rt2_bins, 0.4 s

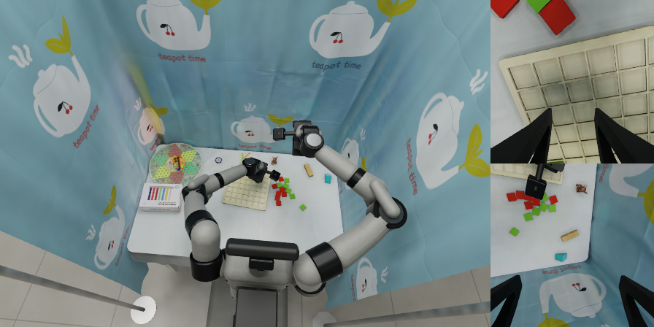R 474 -134 418, 31 0 -95, 95 2 31, 89. L 501 0 55, 2 -13 -99, -94 33 -7, 37. Camera -185 45 1314, 52 2 -85, 8 -100 2

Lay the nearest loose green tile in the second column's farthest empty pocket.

0 128 128 128 128 128 128 2 107 88 128 135 129 106 147
